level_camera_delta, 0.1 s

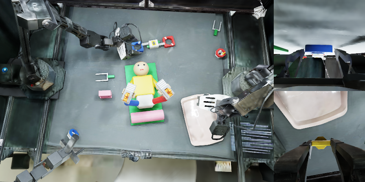R 296 792 189, -10 95 30, -99 -13 7, 29. L 16 894 487, 85 49 18, -22 1 98, 70. Camera 909, 1 96 28, 100 -1 0

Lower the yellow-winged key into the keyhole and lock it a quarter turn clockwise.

R492487508483512504471 L499504488501504500501
